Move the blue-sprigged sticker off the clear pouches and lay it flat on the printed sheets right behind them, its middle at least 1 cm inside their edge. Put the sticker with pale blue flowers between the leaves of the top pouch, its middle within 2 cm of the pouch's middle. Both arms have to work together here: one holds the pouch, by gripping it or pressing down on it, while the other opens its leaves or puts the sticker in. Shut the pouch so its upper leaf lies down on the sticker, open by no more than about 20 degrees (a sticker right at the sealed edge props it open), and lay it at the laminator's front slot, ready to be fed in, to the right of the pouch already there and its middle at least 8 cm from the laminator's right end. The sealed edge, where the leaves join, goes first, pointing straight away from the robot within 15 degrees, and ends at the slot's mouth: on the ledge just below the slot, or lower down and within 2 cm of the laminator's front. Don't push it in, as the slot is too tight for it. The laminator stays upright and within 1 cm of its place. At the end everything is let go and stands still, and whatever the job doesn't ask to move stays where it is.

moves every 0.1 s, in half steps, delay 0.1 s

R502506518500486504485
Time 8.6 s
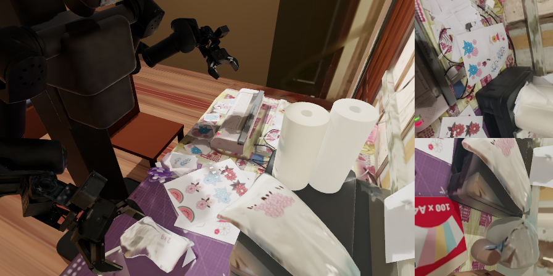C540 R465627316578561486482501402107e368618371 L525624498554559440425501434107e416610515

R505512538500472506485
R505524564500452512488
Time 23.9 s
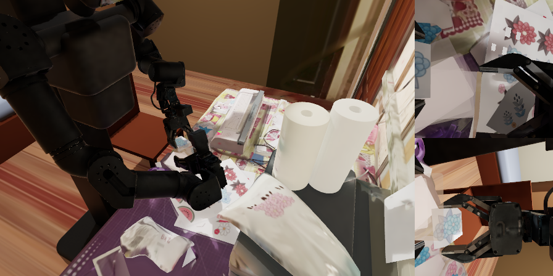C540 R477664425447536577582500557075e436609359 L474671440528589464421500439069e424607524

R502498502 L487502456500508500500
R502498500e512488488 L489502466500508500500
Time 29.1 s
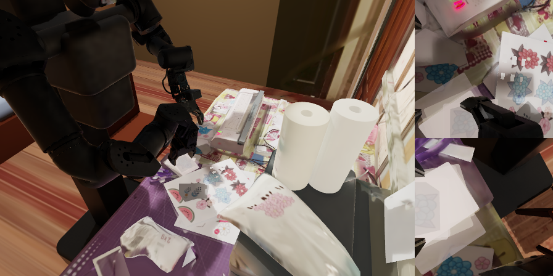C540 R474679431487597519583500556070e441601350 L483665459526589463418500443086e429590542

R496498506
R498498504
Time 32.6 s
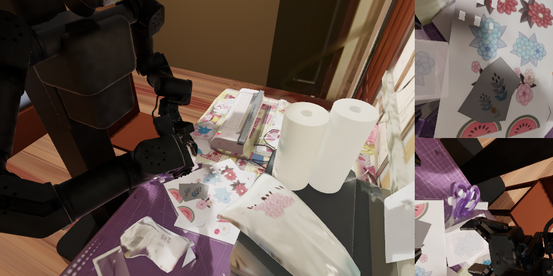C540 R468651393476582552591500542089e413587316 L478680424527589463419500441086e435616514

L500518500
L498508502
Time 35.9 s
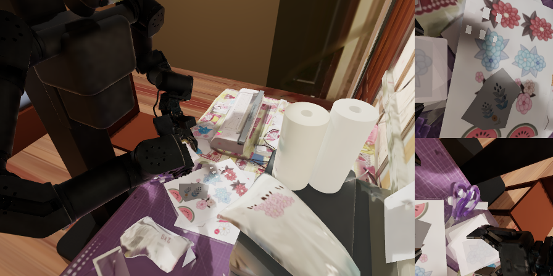C540 R468651393476582552591500542089e413587316 L480673434529589465423500436076e432611520

L521498628502478500490e462420591
L517498628502478500490
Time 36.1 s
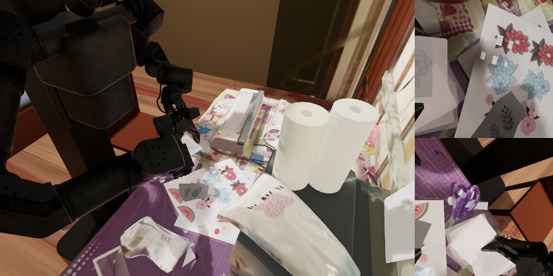C540 R468651393476582552591500542089e413587316 L482672446532589467428499430076e428604528

L525500628502478500490
L525504626502480502490
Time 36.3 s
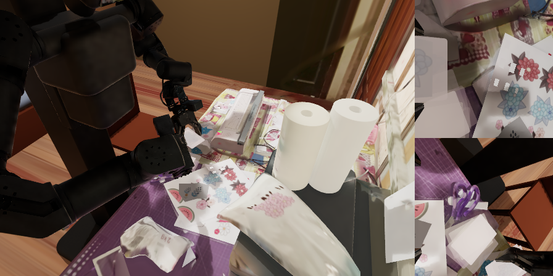C540 R468651393476582552591500542089e413587316 L485672457534589469434499425076e424596535

L533506625504480500490
L539510625504478500490e458452517
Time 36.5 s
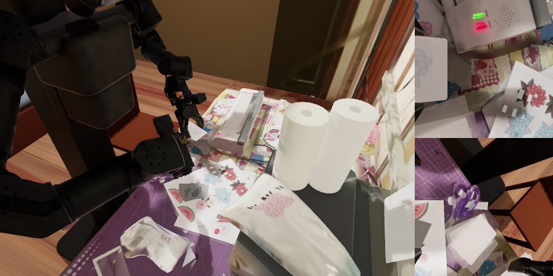C540 R468651393476582552591500542089e413587316 L488673469536589472439499420076e421590539

L544512619502478500490e466472505
L552514617502476500490
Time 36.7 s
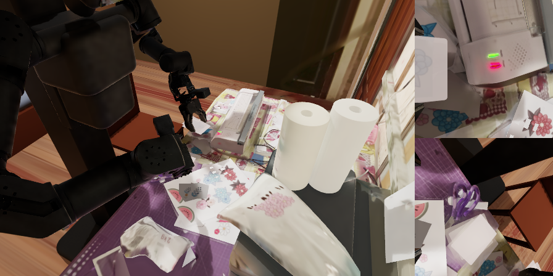C540 R468651393476582552591500542089e413587316 L492674481538589475445499416076e418587540

L556514615502478500490
L560514613502478498490
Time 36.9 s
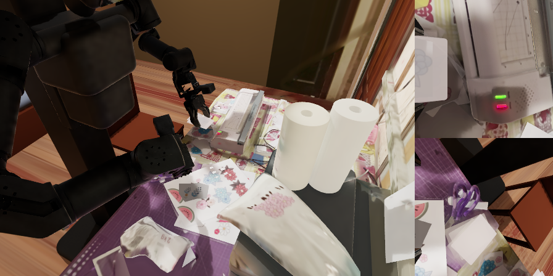C540 R468651393476582552591500542089e413587316 L498675492539589478452499412076e417585540

L556512603502480498490
L550512593500482500490
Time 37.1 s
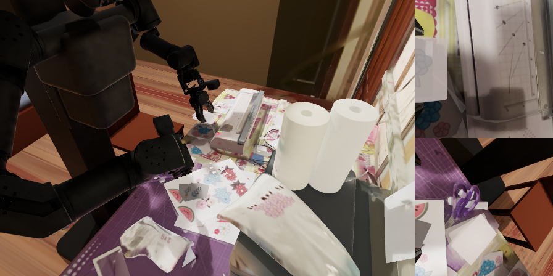C540 R468651393476582552591500542089e413587316 L503677502541589481458500409076e417585541

L539506567500488500490e508514494
L533504549500490498490e506514494
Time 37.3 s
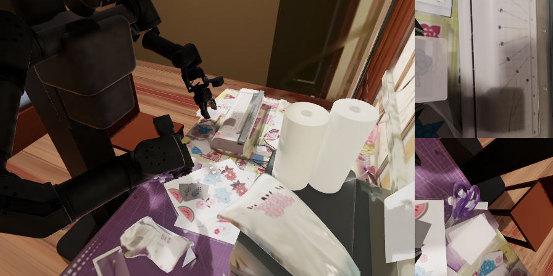C540 R468651393476582552591500542089e413587316 L507678510541590483462500407076e418586540

L520500522500494498490
L508498508
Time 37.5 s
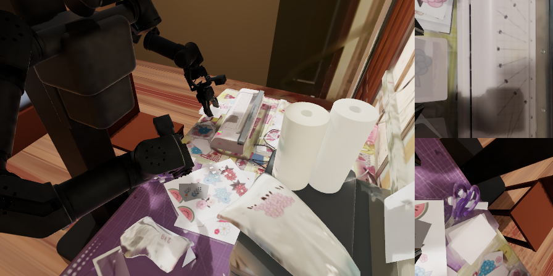C540 R468651393476582552591500542089e413587316 L508679513542590485465500406076e418587540

L504496498
L504496498
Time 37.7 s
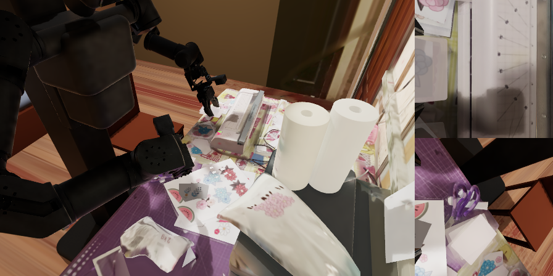C540 R468651393476582552591500542089e413587316 L508679513542590485465500406076e419587540

L504496496
L504496496
L504498498
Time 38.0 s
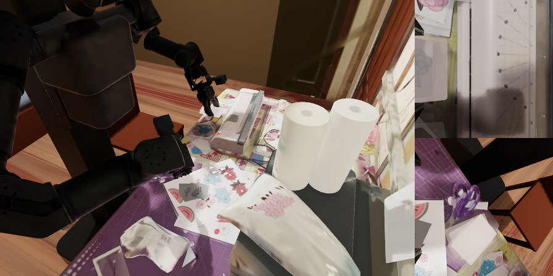C540 R468651393476582552591500542089e413587316 L509678513542590485465500406076e419587540

hold
hold
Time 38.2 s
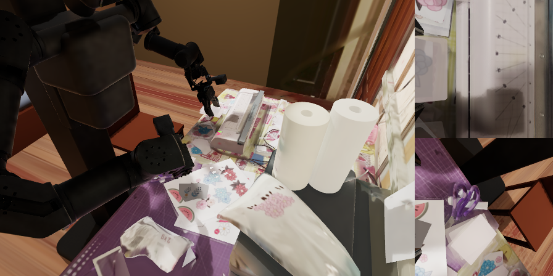C540 R468651393476582552591500542089e413587316 L509678513542589485465500406076e419587540

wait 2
L502512500
L506522498
